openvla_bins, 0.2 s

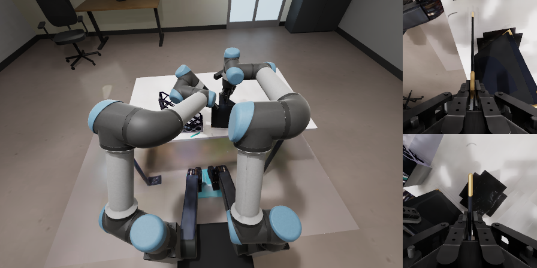R 158 -218 1058, 3 62 79, 75 -53 39, 6. L 84 -169 1023, 64 51 58, 6 -78 62, 6. Camera 914, -3 -62 -78

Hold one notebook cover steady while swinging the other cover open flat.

136 124 131 128 146 150 0 128 128 128 128 128 128 0
